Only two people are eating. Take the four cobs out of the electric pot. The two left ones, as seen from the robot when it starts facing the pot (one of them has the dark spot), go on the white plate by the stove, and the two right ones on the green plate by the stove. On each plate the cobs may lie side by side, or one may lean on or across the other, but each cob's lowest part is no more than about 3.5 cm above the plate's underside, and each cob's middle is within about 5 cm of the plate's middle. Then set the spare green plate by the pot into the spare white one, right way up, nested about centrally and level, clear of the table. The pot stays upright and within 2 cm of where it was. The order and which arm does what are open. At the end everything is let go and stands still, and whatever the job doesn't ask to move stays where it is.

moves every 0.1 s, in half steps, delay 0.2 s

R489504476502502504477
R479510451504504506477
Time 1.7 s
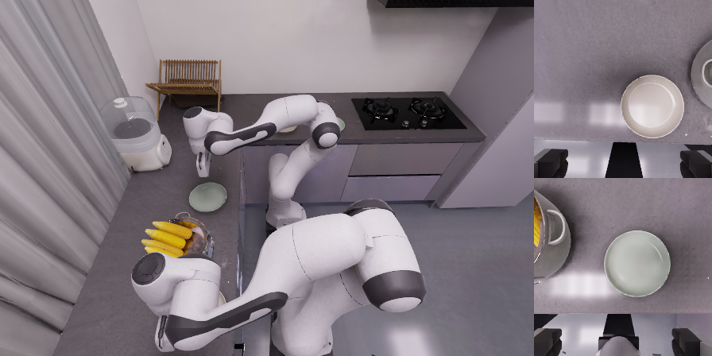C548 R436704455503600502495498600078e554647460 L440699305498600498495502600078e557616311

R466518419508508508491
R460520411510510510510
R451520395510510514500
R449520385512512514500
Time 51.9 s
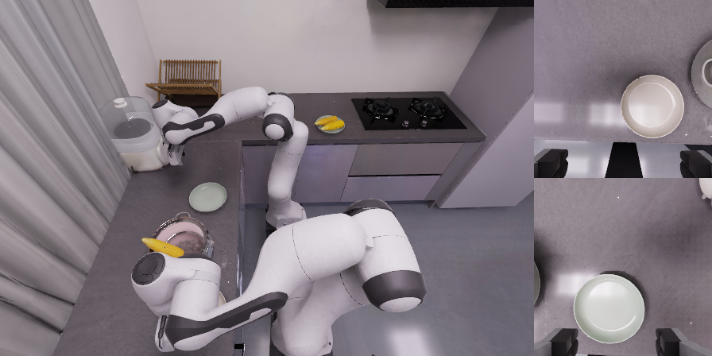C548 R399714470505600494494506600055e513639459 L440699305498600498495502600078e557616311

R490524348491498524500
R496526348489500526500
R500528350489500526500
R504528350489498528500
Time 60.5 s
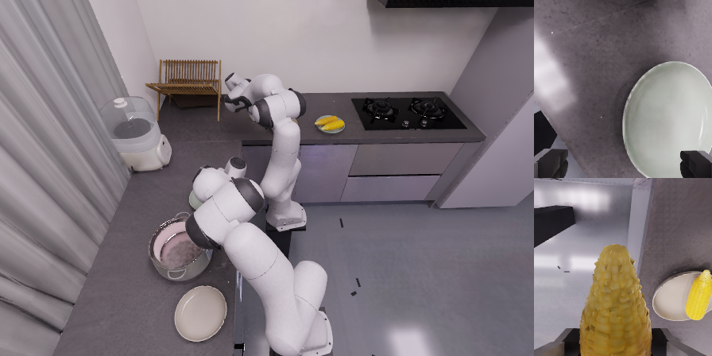C548 R491721580552585504491500600040e514640474 L451752454470594516417466544078e475639350

hold
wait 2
R515512520500496502490 L492526504500500500460
R531524539498492504490 L484550508500500500460
R552542565498488508490 L480574513502500498468
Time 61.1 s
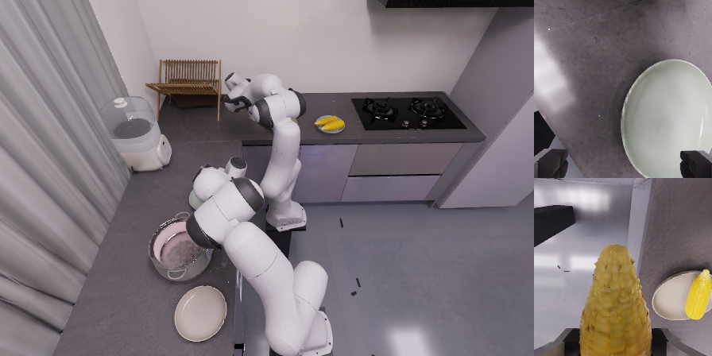C548 R492721580552585505490500599040e513640475 L450753454469594515417466544062e474641351

R556550575498488510490 L478574517502500500490
R560552584498486512490 L480556515500500500508
R562554588498484512490 L484542514
R564554590498484514490 L488530510
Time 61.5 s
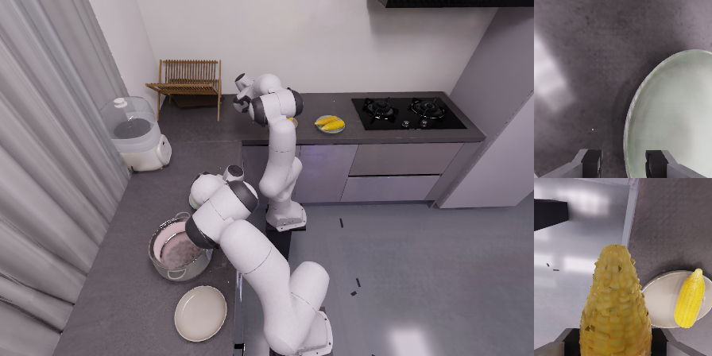C548 R506731597545589509479501598040e508644484 L446768456470594515417466544030e470650356

R564554590498484512490 L490528508
R558560582498486510490 L496518506
R550566573498488510490 L498506504
R533576551498492508490
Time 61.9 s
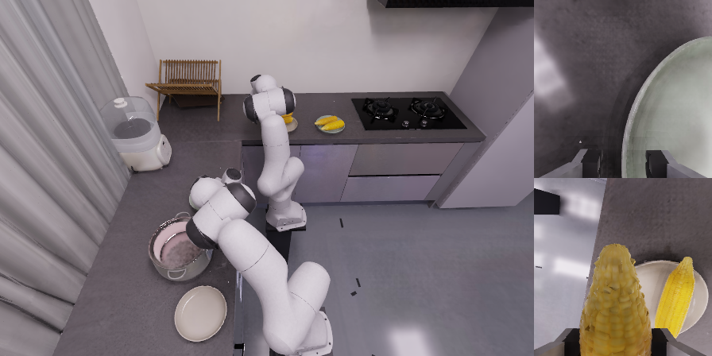C548 R518742612538592512469501595040e503649495 L444772457470594515417467544030e469654358

R523576539500494506490
R508574518
R502568510
R500550504
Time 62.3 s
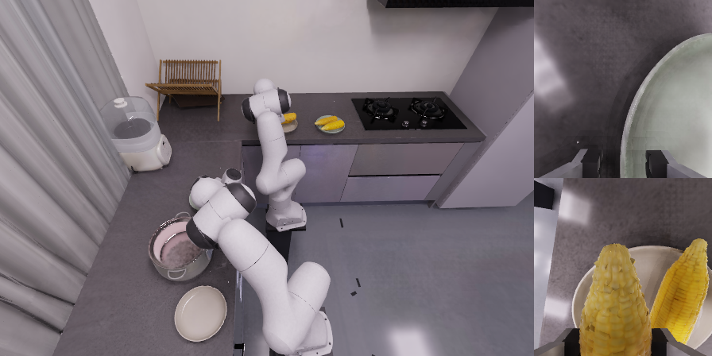C548 R524759620534593512464501593040e500658508 L444772457470594516417466544030e469654358

R500538504
R502518502
R502506502
hold
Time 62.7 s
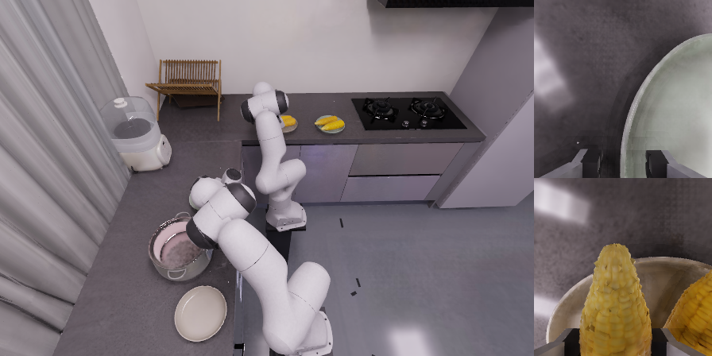C548 R524766620534593512464501593040e499661511 L444772457470594515417466544030e469654358

hold
hold
hold
R500500500502500500515 L500500502500500500470
R500500500500500500515 L500500502500500500470
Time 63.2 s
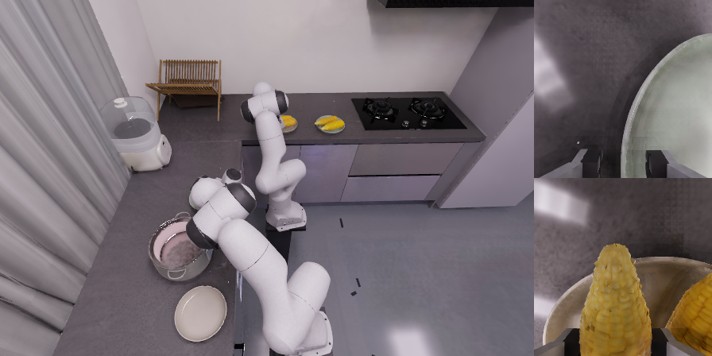C548 R524766620533593512464501593040e498661511 L444772457470594515417466544030e469654358

R500500498500500500514 L500500502500500500485
hold
hold
hold
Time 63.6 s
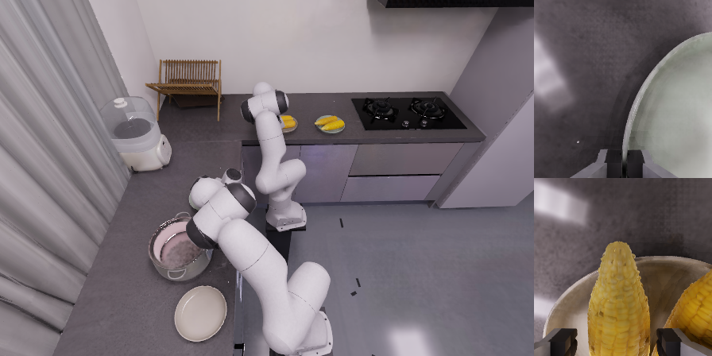C548 R524766621533593513464500593053e498661511 L444772457470594516417466544004e469654358

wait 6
R494482498 L500476500
R486462496 L500450500
R476432489 L500412496
R474416485 L502396492
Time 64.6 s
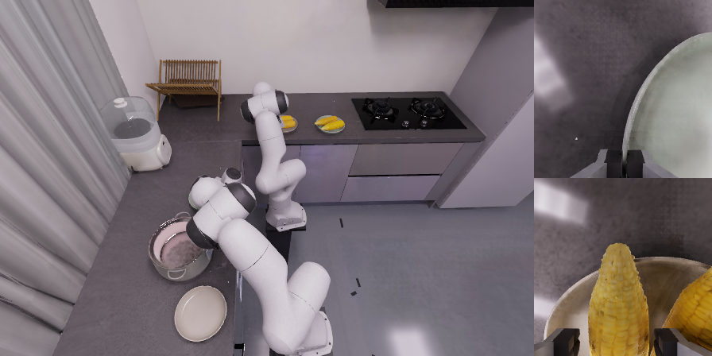C548 R522761620533593513464500593052e499658508 L444765458470594516417466544004e471649356

R481406475500506492500 L502384484
R489400470502510486500 L503380476500504500496
R501398460507514476500 L501386448500510500496
R515400452509518470500 L500398424500514500496
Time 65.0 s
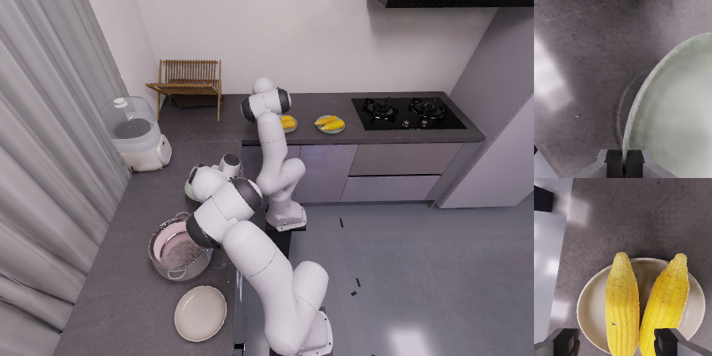C548 R518744616538592513467501594052e501652499 L444744456470594516418465545004e476637348

R525414449507520466500 L499428394500520498496
R525424453507520466500 L497448378500524498496
R523442467507516472500 L499478366502526498496
R519454472507512478500 L498490364502526498496
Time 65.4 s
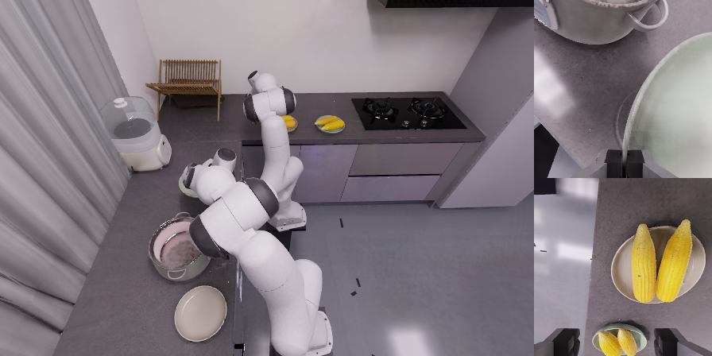C548 R522723606561579510482501598052e505646488 L442727434472594521426466558004e489621332

R512478486504506490500 L503498374502524498496
R504492494 L502498418500516500496
L505494454500510500496
L505496464500510498496
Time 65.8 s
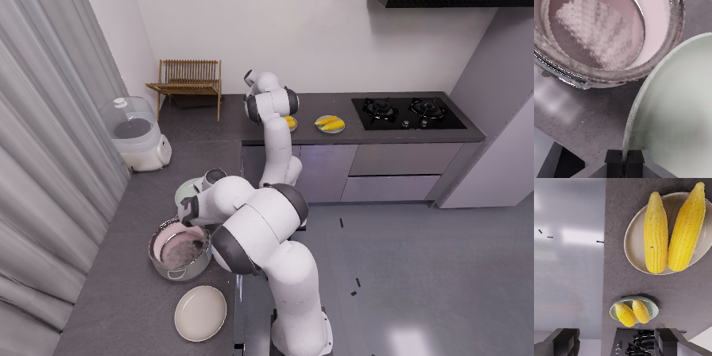C548 R524719604566575510485500599052e506644486 L442726413476594525435465567004e502613324

L495502452500508500496
L496510436500510502496
L502504438502512502496
L497498402502520502496
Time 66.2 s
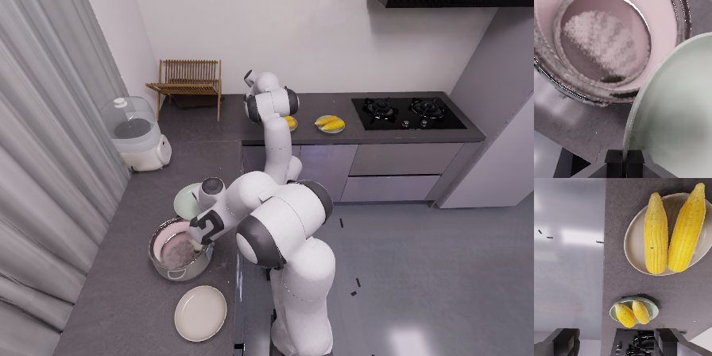C548 R524720603566575510486500599052e507644485 L442726405478594526439466572004e515611325

L497498372500526500496
L496500354500530500496
L494498346502530500496e561496458
L498498348504530500496
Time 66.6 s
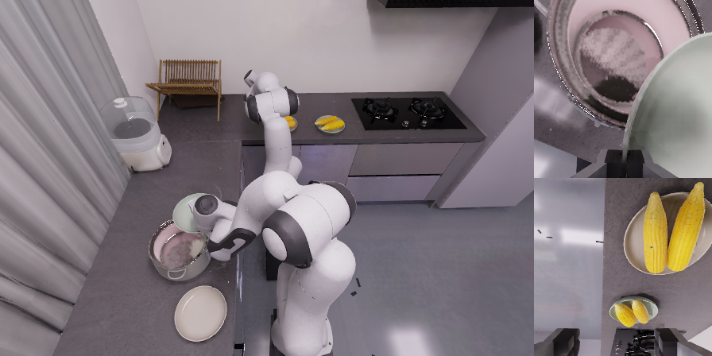C548 R524719604566574510485500599052e507644485 L441727384482594529452466581004e527610323

L498498358502528498496
L495498368500528500496
L495500366500528500496
L498500362500526500496
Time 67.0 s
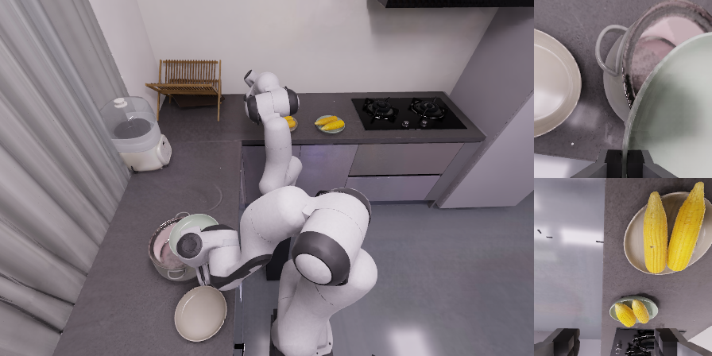C548 R524719604566574510486500599052e507644485 L440726354489594533471465589004e535610317

L496500364500526498496
L495500366500526498496
L495518372500526498496
L495536378500524500496
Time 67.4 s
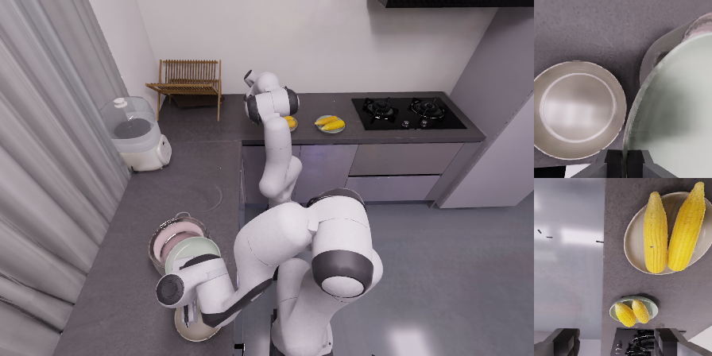C548 R524719604566574510486500599052e507644485 L439726326496593535489464593004e535610314

L494568404500520500496
L494586426500514500496
L495600462500508498496
L495600480500504500496
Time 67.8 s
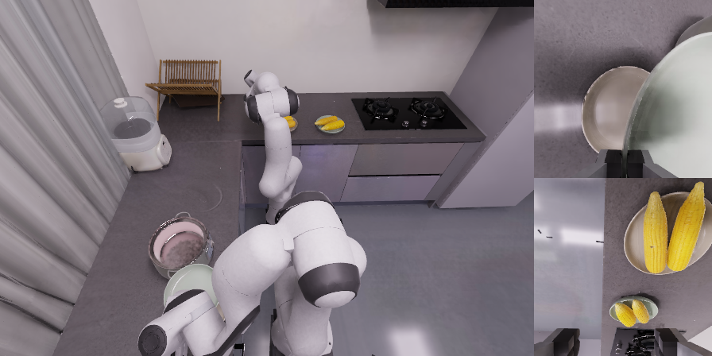C548 R524719604566574510486500599052e507644485 L438738305501593536503464593004e520609309

L496578496
L498560500
L498526502
L500508498
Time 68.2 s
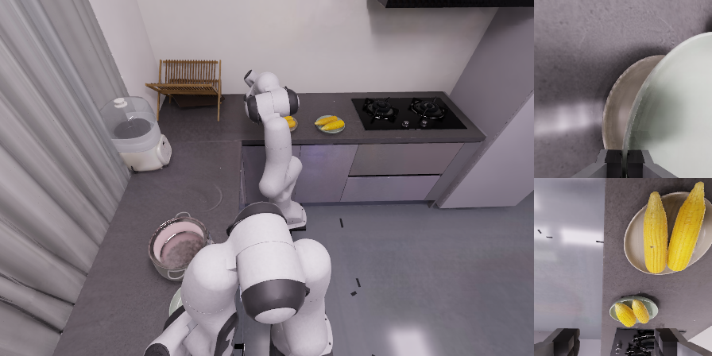C548 R524719604566574510486500599052e507644485 L438756303502593536505464593004e500612305

hold
hold
L504500498
hold
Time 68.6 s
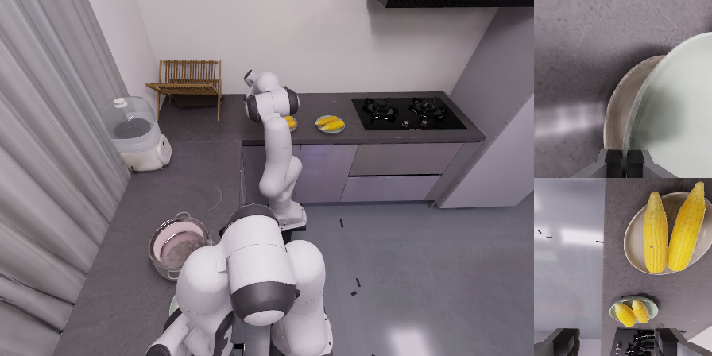C548 R524719604566574510486500599052e507644485 L438756302501593536505464593004e496613305

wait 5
L500522506
L500544510
L496554508
L494544504
L494528500
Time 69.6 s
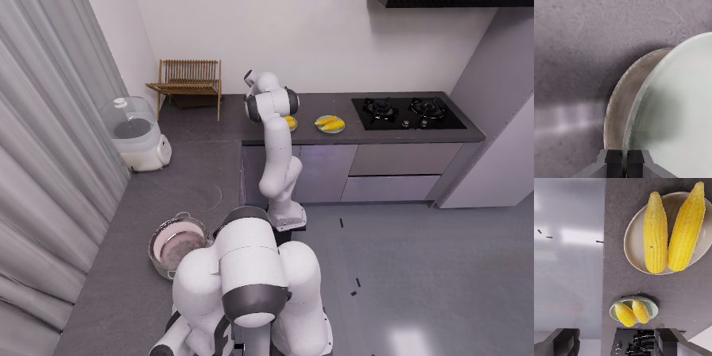C548 R524719604566574510486500599052e507644485 L438763304502593536504464593004e492615304

L498528500
L498520500
L498508502
L498500502
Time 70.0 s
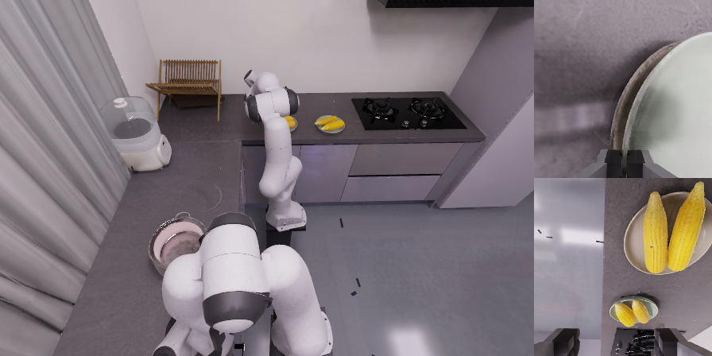C548 R524719604566574510486500599052e507644485 L438768304502593536504464593004e485618304

hold
hold
hold
L500502500500500500526
L500502498500500500526
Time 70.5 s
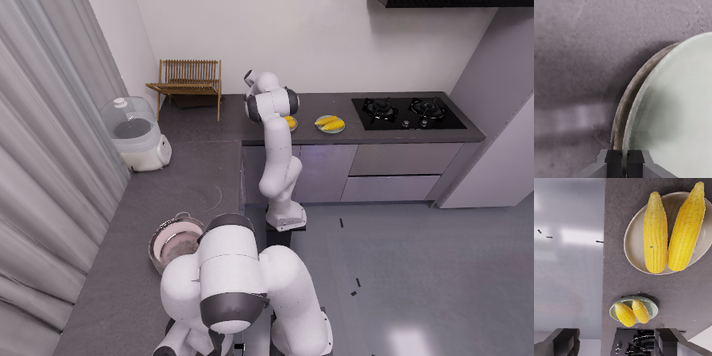C548 R524719604566574510486500599052e507644485 L437768304502593536504464593006e484619304

L500502498500500500522
hold
hold
hold
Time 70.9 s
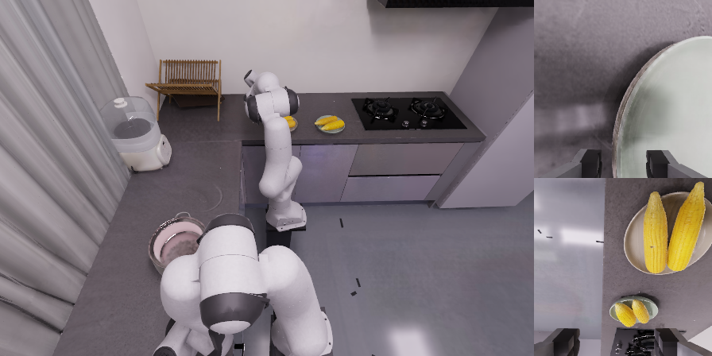C548 R524719604566574510486500599052e507644485 L438768304502593536504464593031e485618303

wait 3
L500482494
L498464488
L501436478
L505422476
L507408480
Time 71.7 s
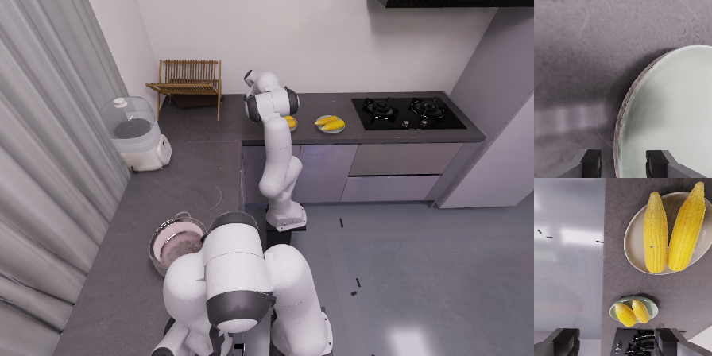C548 R524719604566574510486500599052e507644485 L437762301501593536505464593030e492616304

L506400488
L506402496
L506408500
L506430502
